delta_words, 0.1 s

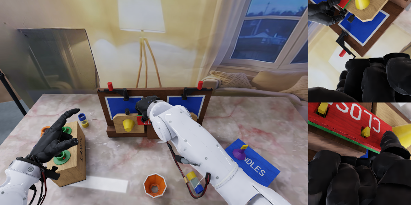R -55 534 458, -50 87 -1, 3 0 -100, 8, tips -7 -140 174, -8 -161 177, -18 -134 104, -4 -136 98, 14 -135 95. L -234 450 316, 94 -7 32, -32 1 95, 94, tips -46 91 195, -37 213 188, 1 131 108, 14 131 99, 30 132 94. Camera 723, 0 70 71, 100 0 0

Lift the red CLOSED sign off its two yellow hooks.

R right 1 up 2 away 1 tipaway 0 close 8t500500500i500500500
